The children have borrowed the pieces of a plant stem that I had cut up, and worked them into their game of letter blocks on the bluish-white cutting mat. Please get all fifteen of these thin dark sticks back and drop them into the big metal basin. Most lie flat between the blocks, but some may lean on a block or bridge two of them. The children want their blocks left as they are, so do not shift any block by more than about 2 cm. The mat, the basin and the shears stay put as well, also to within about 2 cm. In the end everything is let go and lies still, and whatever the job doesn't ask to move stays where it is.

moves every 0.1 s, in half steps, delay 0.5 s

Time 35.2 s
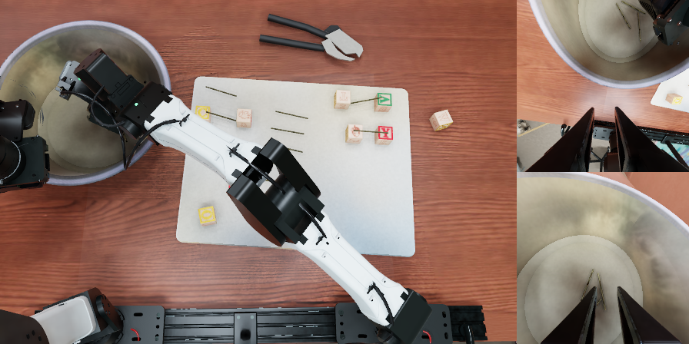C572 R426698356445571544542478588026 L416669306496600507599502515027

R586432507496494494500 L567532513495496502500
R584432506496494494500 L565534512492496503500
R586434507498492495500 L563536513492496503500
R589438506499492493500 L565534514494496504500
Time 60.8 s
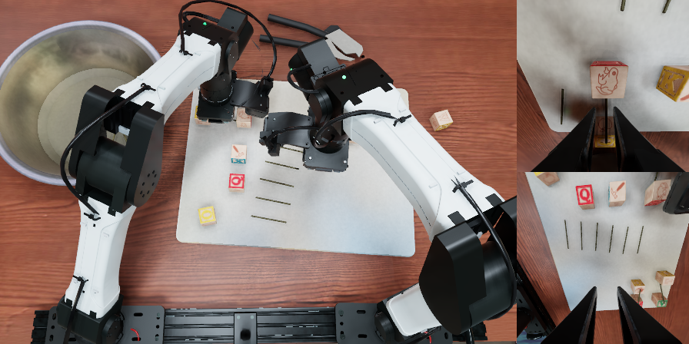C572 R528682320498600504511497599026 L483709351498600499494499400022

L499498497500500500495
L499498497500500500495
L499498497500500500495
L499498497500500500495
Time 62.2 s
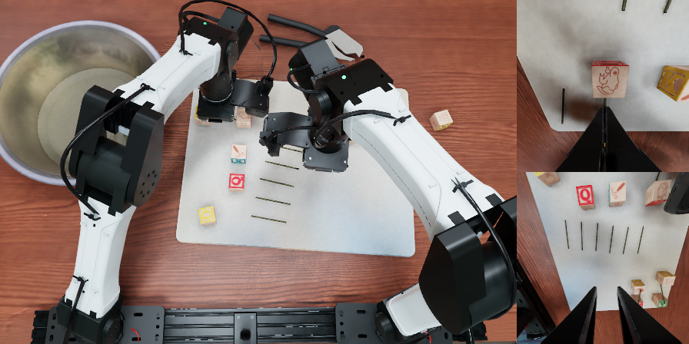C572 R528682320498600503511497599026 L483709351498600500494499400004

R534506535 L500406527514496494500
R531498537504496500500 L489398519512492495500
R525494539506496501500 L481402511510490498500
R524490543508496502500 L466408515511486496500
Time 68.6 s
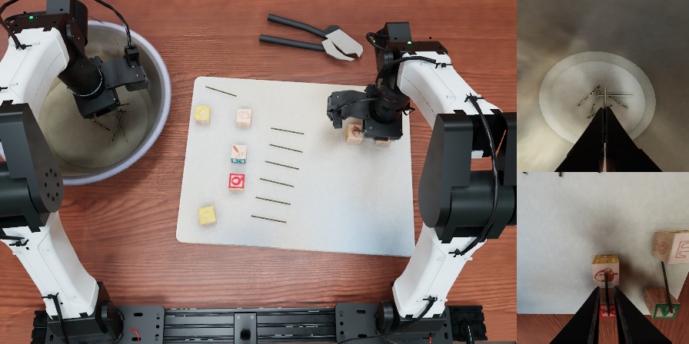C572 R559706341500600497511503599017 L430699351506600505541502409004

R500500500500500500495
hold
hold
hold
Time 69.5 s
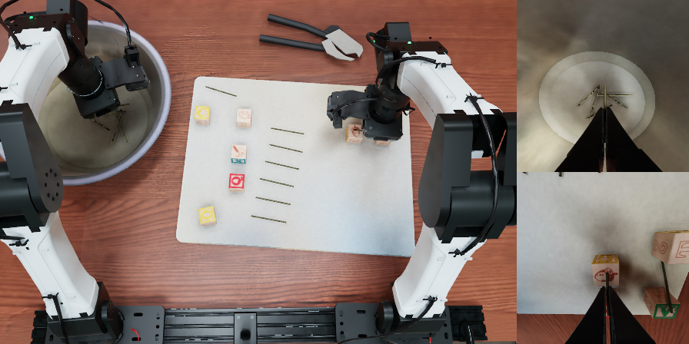C572 R559706341500600497511503599003 L430699351506600505541502409004

R498418535515500501500 L475454492504492502500
R475410532516500503500 L473448487504492502500
R451410523517500506500 L472440489505492503500
R426418519517502511500 L471438490507492504500
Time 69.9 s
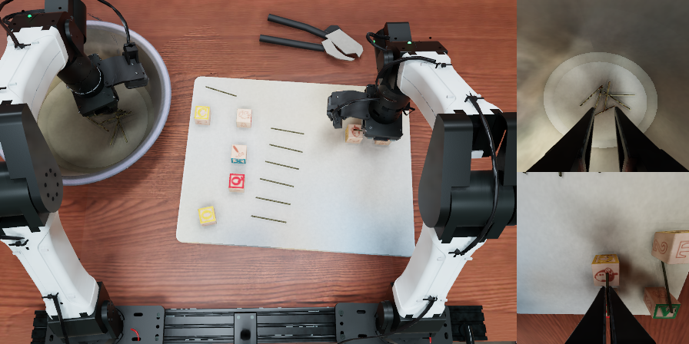C572 R559705341500600497511503599003 L429698352506600507542504409026

R405424520518502513500 L472440493507492504500
R410432520517504515500 L477448493507494504500
R411434519519506516500 L476450495507494504500
R407434517518508518500 L475450497509494504500
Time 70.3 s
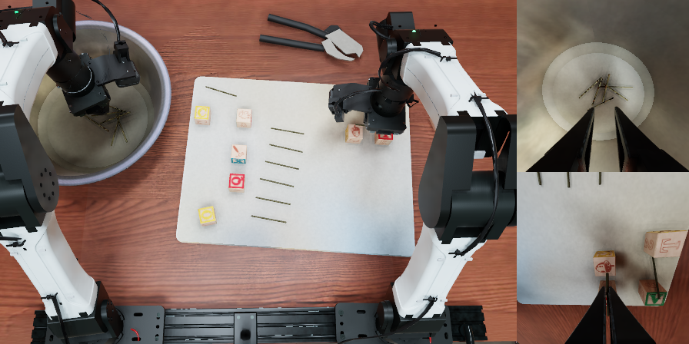C572 R558700342500600496511504599003 L426695350506600503545500410026

R403432517518506518500 L474450498512494503500
R396432520520506519500 L474450498512492503500
R396432520521508521500 L473450496510492503500
R396434520521508521500 L473452496509492504500
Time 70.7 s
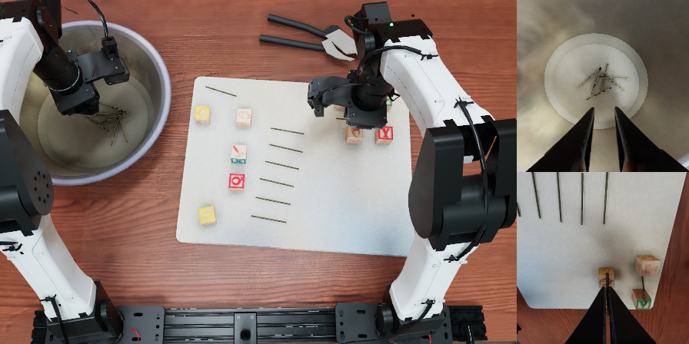C572 R547694342498600499509502600003 L423690348505600501547499412026

R396434520521508521500 L473452496511492505500
R394434521520508523500 L473452496511492505500
R394436521518508522500 L471452495511492505500
R393440519518508522500 L471454495509492504500
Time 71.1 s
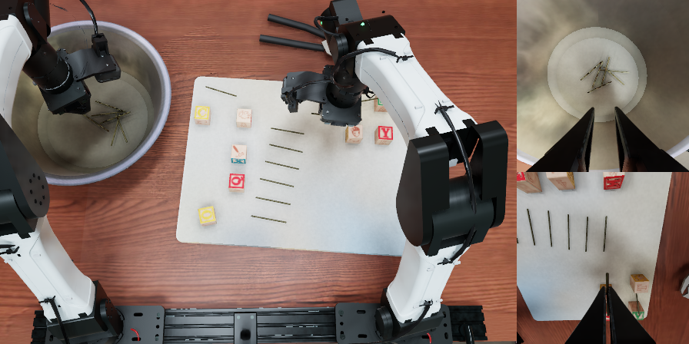C572 R534691343494600503509498600003 L420687347505600502550499413026

R393446519516508521500 L470454494509492504500
R393454514512506521500 L471456495509492504500
R395458515510506520500 L470458492511490505500
R394462512510506520500 L470458492511490505500
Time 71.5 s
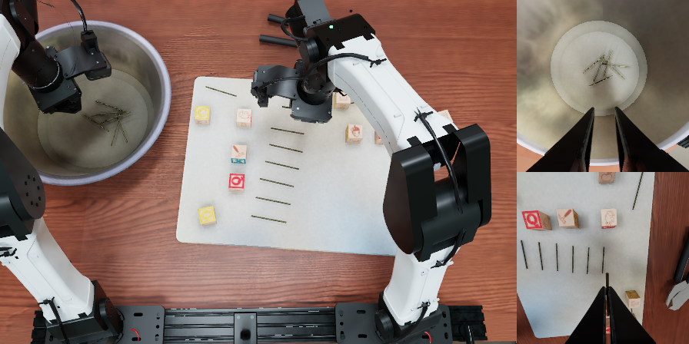C572 R520687345488599509510492599003 L417684346504600502552500415026

R394462512510506520500 L470456489509490504500
R395460511510506520500 L470458489509490504500
R394460512510508520500 L469458491509490504500
R396460511510508520500 L470458492509490504500
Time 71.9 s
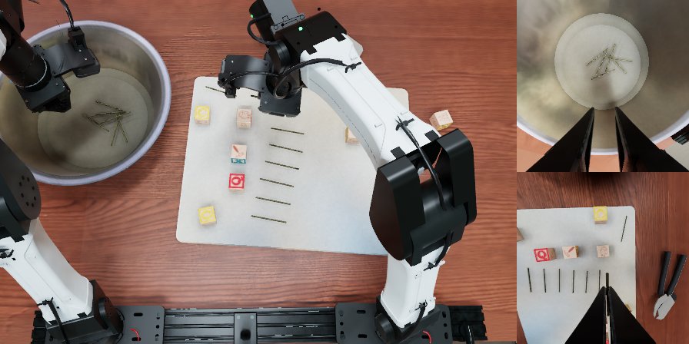C572 R507682347482597517512485598003 L413682345504600502555500417026

R396462511511508519500 L469458491511490505500
R396464511511508519500 L469460491511488505500
R398464512512508517500 L470460489509488504500
R400470513511508519500 L468460489508488506500
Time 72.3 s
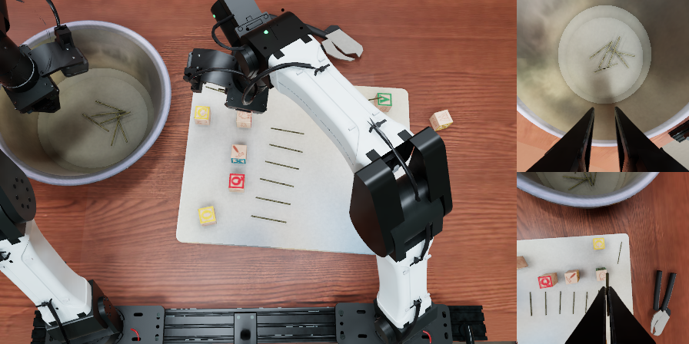C572 R492679349476595522513481597003 L410680344503600503558501419026

R400472513511508519500 L468460489510488507500
R405474511511508519500 L468462489508488506500
R403480511511508519500 L469460487509486504500
R403486511510508520500 L468460489511486505500
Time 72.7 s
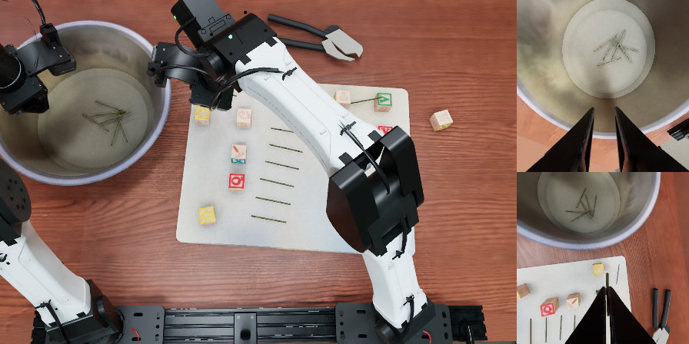C572 R477677350469591526516478596003 L406678343502600504562501421026

R404492509510508520500 L469462487510486507500
R409506509509508522500 L470460488510488507500
R412516508508508524500 L470458488510488507500
R419522507505508522500 L469460487508486506500
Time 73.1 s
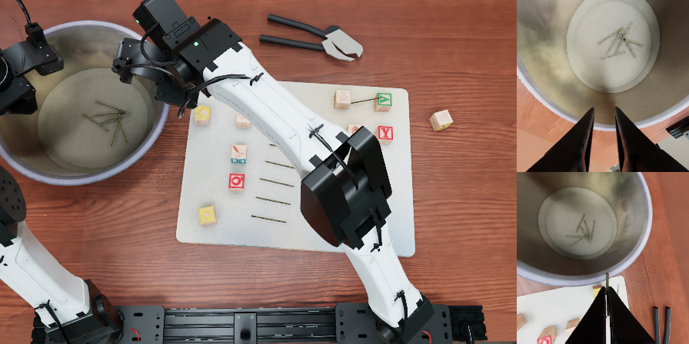C572 R461676353462587532519474595003 L401676341501600504566502425026

R425532503504508520500 L469460487508486506500
R425536503504506520500 L469462487509486509500
R428532501504506520500 L471466486509488509500
R445518498502504514500 L478468489508490506500
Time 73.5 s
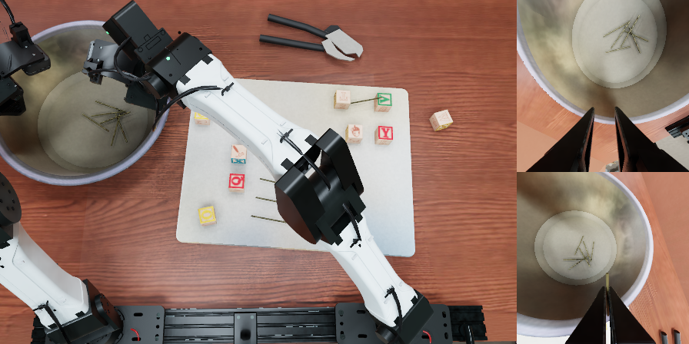C572 R446679355454581537523471593003 L397675340500600505569503428026

R455512496503502513500 L481466489508492506500
R458500499505502513500 L482468491508492506500
R459498498505502513500 L483468489508492506500
R463508493502500510500 L485468490508492506500
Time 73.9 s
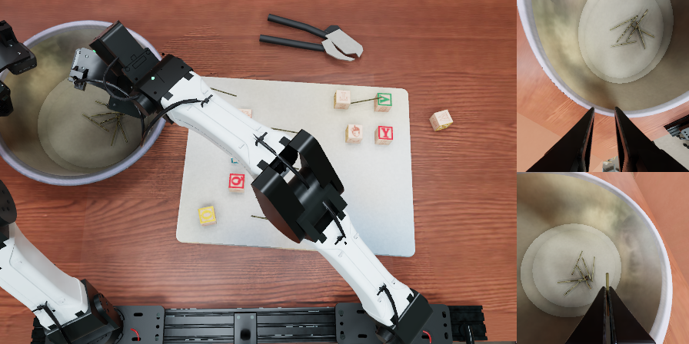C572 R435688357448575540528470591003 L392673339499600506573505432026

R466508492502500510500 L487468491508492506500
R470504494503500508500 L488468492507494508500
R472500493501500507500 L488466492507494508500
R473504491501500507500 L488466492508494506500
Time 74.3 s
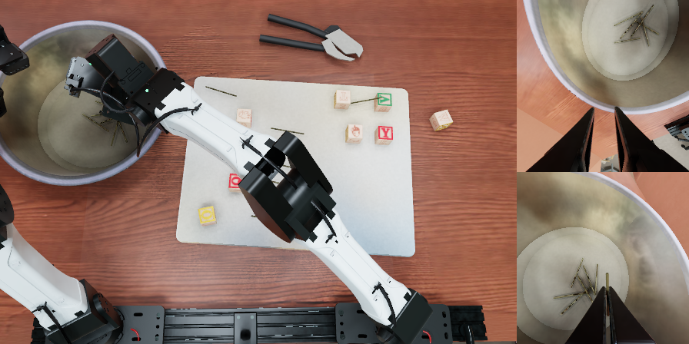C572 R431693357445572541529470591003 L390672338498600506574505433026

R470502492501500507500 L488466492508494506500
R470496492501500507500 L488468492508494506500
R475492492501500507500 L490468493508494506500
R476482495503500508500 L492468494508494506500
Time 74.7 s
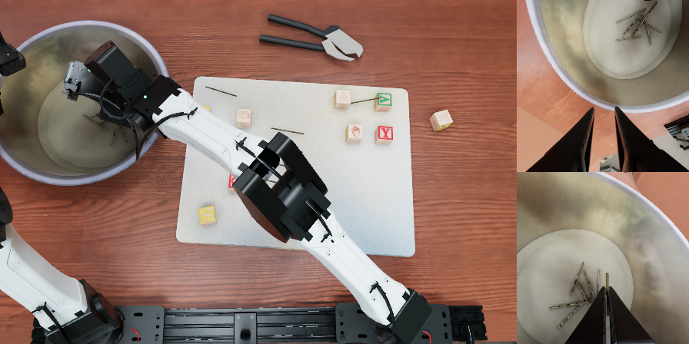C572 R428697358443570542530470591003 L389672337497600506575506435026

R478474496503502508500 L492468494508494506500
R478476494503502508500 L492468494508494506500
R478476494503502508500 L494468495508496506500
R479478492501500507500 L495474496506496505500
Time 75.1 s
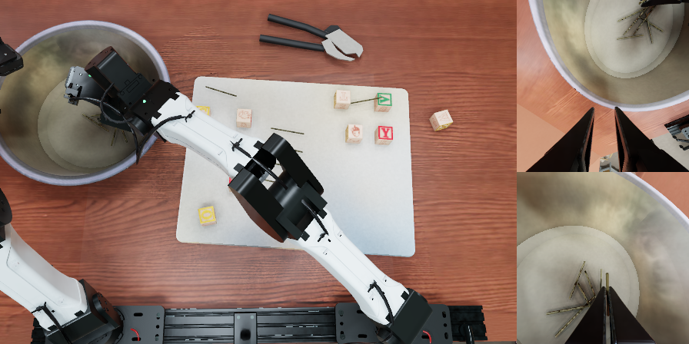C572 R427701358443571542529470591003 L388672337497600506576506435026

R484480492 L496486498
R488482497
R497492501
hold
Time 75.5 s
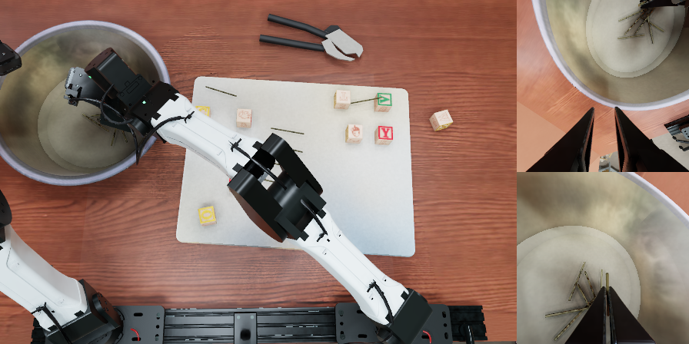C572 R426701358442570542530470591003 L388670337496600507577508436026

hold
hold
R509472513500506504523 L515502505500504496500
R516444526499512511523 L530502511501508494500
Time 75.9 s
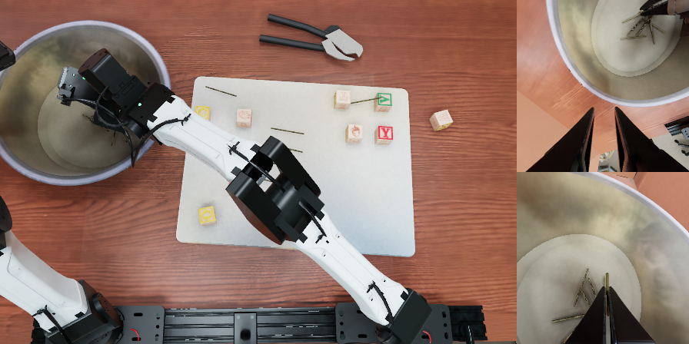C572 R423698357440568542530470591003 L387667336494599509577511438026

R523418536497516514512 L543502517501512489500
R520416532499514515500 L539502517503512490500
R542406532502512514500 L548500521503514490500
R562402524500510509500 L553502524503516490500
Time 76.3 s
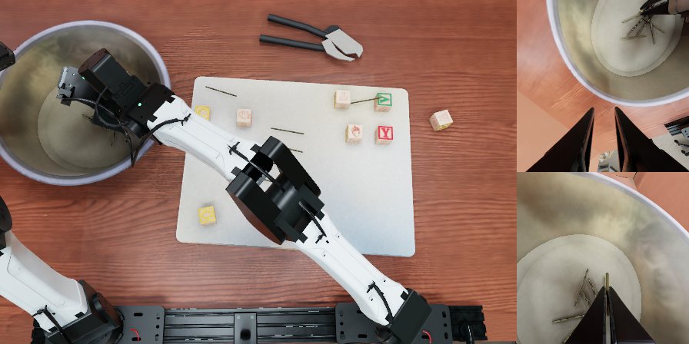C572 R423698357440568542531470591009 L387667336493599509577511438026

R579396516499508506500 L558502526503518490500
R585402513498506504500 L565504527501520489500
R589420504494502499500 L567504526501522489500
R588438498493500496500 L570508525501524489500
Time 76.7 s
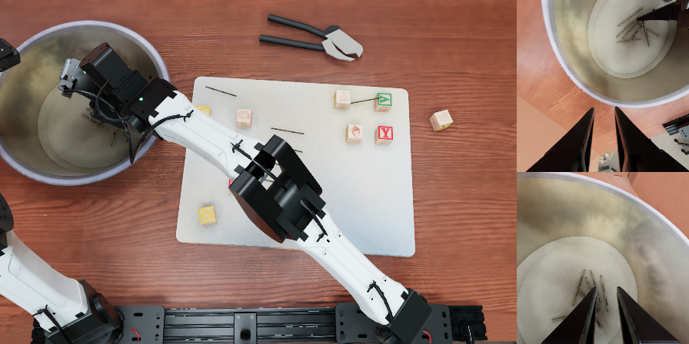C572 R425697358441568543535474590025 L389667337495599509577509436026

R588448494494496495500 L573512525500524491500
R590448493495494491500 L575514524500526491500
R588446492495494491500 L576516522499526493500
R589448495498492490500 L579518521499526493500
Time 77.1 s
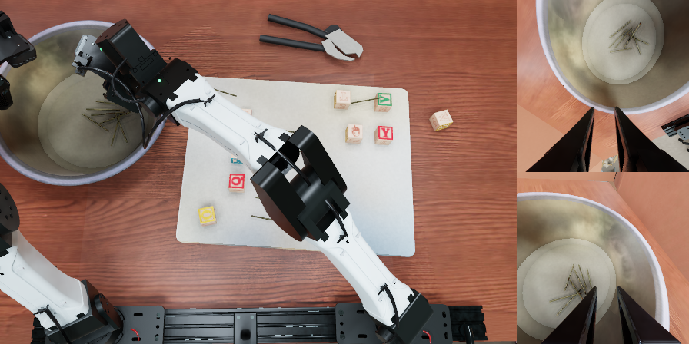C572 R436685362443568546542476588025 L397667340499599510572508431026

R592454494500492491500 L580520519499528493500
R593460492501492489500 L580522519496528494500
R597468494499490488500 L582524520496528494500
R596474496502490487500 L583526521495528496500
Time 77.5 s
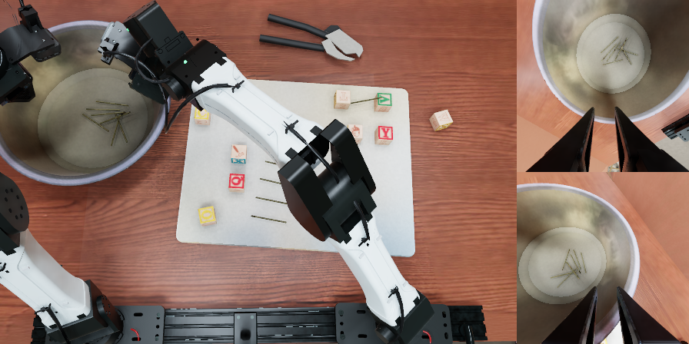C572 R450680362448574543542479588025 L406666343502599511565507425026

R595478498502490487500 L584530524495530496500
R596482496502490487500 L583532525495530496500
R597484494502488487500 L582532529497530496500
R595484493502488487500 L583528530499530497500
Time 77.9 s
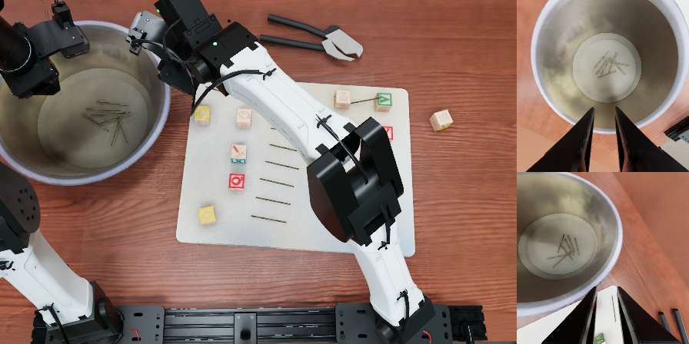C572 R462677363453578541542479588025 L415666346503599511557508418026

R595484493502488487500 L583526530499530497500
R593486492502488487500 L583528530496530498500
R593488492502488487500 L582530529496528498500
R593490492503488486500 L582532524496530500500
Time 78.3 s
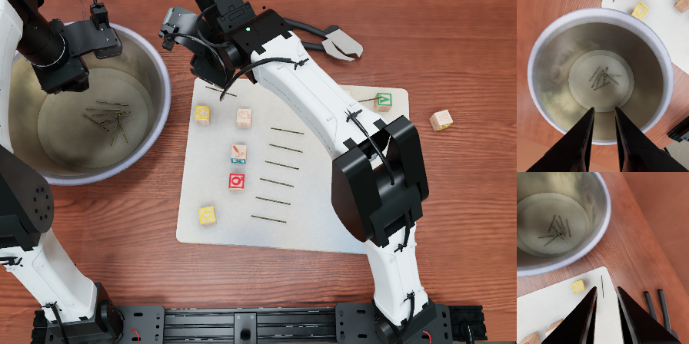C572 R479676365460583539539477589025 L428668349505599510545507411026

R595492493503488486500 L582534520495530502500
R593492492503488486500 L580534519495530502500
R595492493503488486500 L576536517494530504500
R596494491501488485500 L574540516496530505500
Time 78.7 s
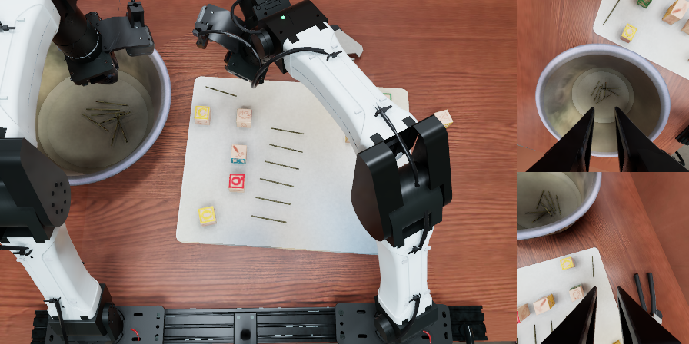C572 R494676366466586538536475590025 L440669353506599511533508406026

R596494491501488485500 L574540516496530505500
R595494493502490483500 L571546515495532506500
R597494494502490483500 L567550517495532506500
R597494494502490483500 L565556514495532506500
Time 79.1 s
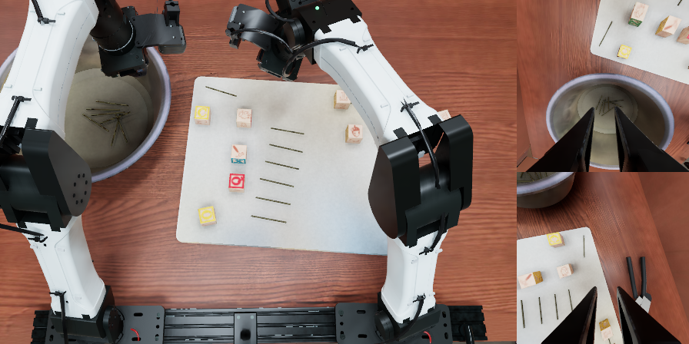C572 R508677368472589536532473591025 L452670357507599511520509403026

R599494493503490481500 L559562511495532506500
R599496493503490481500 L556566508496532507500
R596496491501490480500 L555568511498532508500
R596498491500490482500 L551574509496532507500
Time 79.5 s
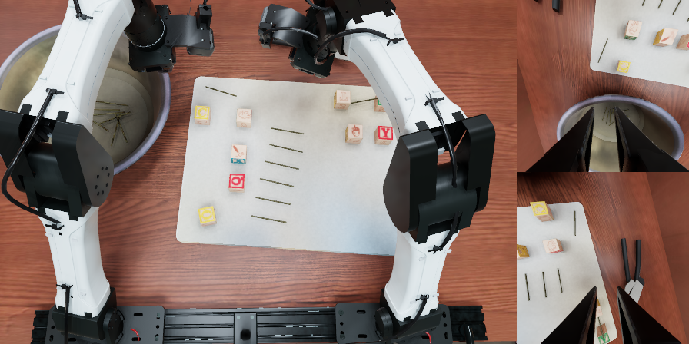C572 R523679369478591534529472592025 L462673361507599511507511401026

R597500494500490482500 L547584505496532509500
R595500498500490482500 L544586506496530507500
R595502498498490481500 L539592502494528508500
R595504502499490479500 L535604497488528510500
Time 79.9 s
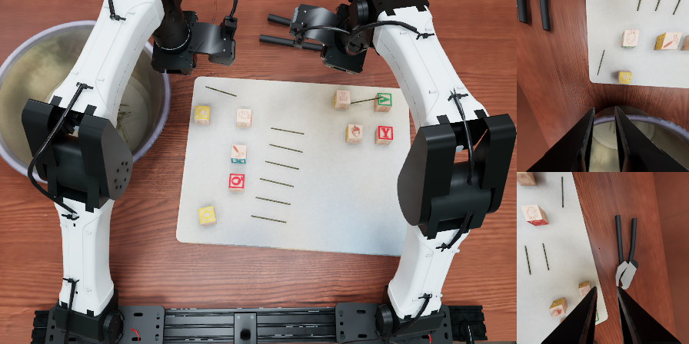C572 R538680371484593534525470592025 L470679363505599510494510401026

R589506506500490482500 L532608494487524509500
R565510503498492486500 L524588492489520508500
R555510500497492487500 L520578492493514505500
R548508501496492489500 L513576491491512505500
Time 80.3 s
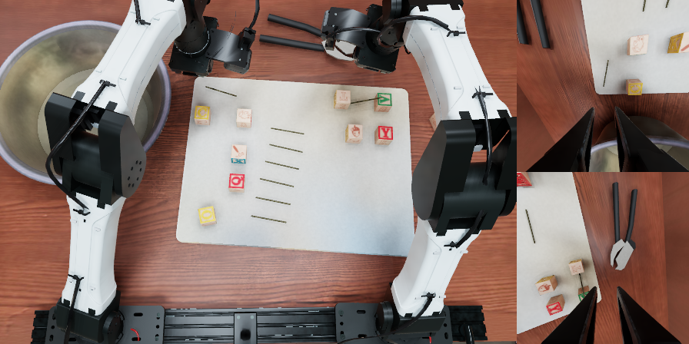C572 R552680371491594533522470593025 L476686366505599513482514403026

R548506501498494490500 L512582486488510505500
R547508501498494490500 L511582483488510505500
R538508499497494492500 L511576483488508505500
R533506501497494492500 L510570480488508505500
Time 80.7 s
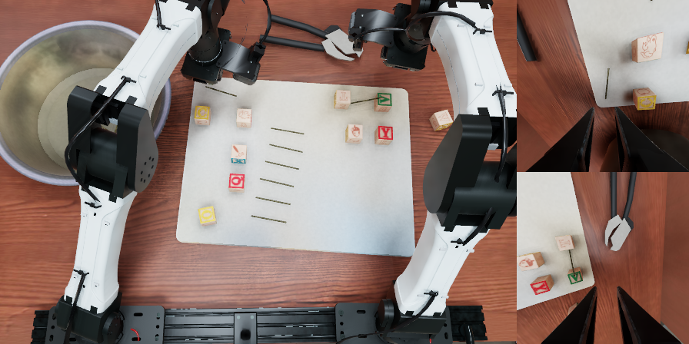C572 R565681372498594533518468593025 L480696368503599512474512404026

R530506499498496495500 L511568483489508504500
R526504497498496495500 L510562480489508504500
R522504495 L511560478489508504500
R521506497 L511560478489508504500
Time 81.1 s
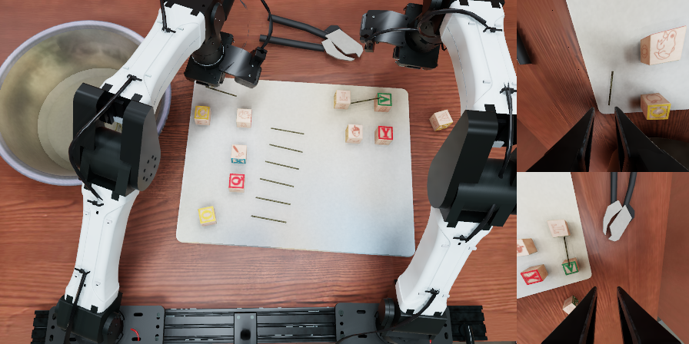C572 R571681373501595532515468593025 L480701369503599512473513405026

R521506497 L511560481489508504500
R521506497 L511560483488508505500
R517504497 L511556483489508504500
R514504498 L512548484491508505500
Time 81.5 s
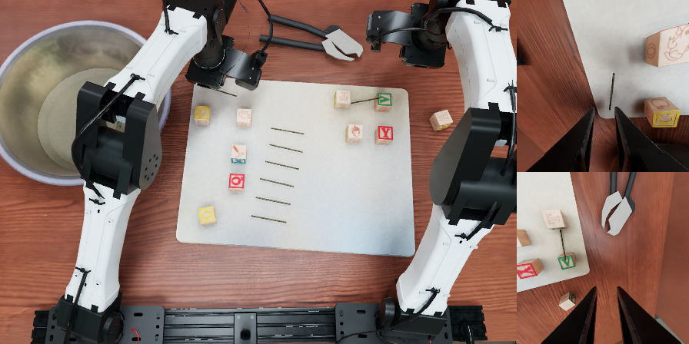C572 R573681373502595532514468594025 L480703370503599513472513405026

R510504498 L513538486492508503500
R511504496 L513536486492508503500
R511504496 L513536486493508501500
R511504496 L512534488495508502500
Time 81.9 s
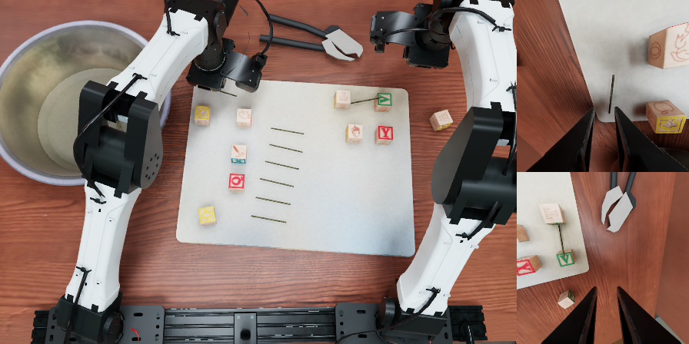C572 R575682373503595532514468594025 L480706369503599511472512405026

R508504497 L511528487495506502500
R504504497 L507522490496504500500
L504514493
L500510496
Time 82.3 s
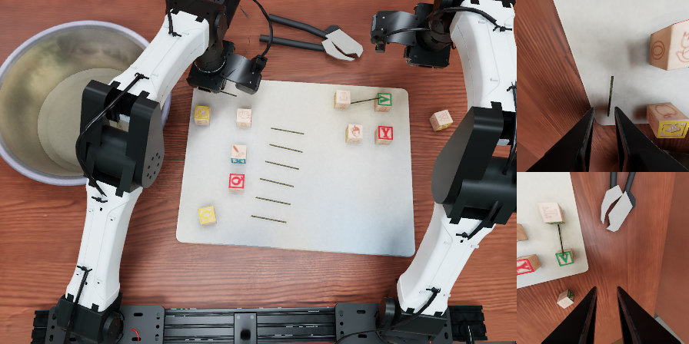C572 R576682373503595532513467594025 L480708369502599510472511405026

L500506496
L500506496
L500504496
hold
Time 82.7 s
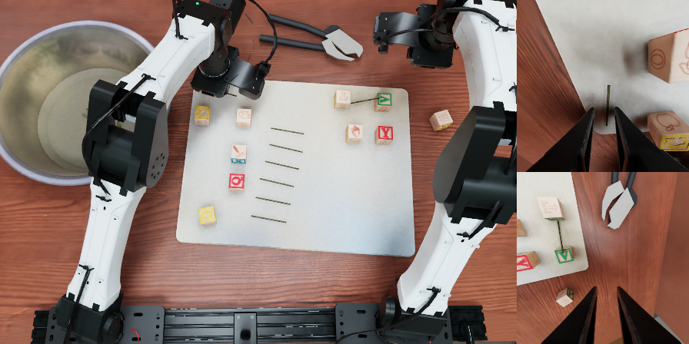C572 R577682373504595532512468594025 L482711368502600509469509405026

hold
hold
L500498500500500500495
L500498500500500500495
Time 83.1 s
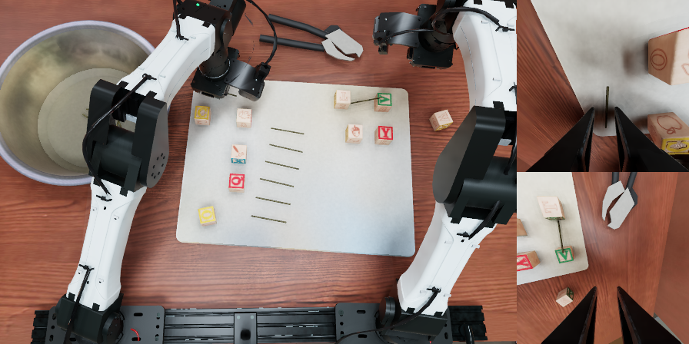C572 R577682373504595532512468594025 L482711368502600508469508405026

L499498502500500500495
L497500501500500500495
L497500501500500500495
L497500501502500501495
L497500501502500501495
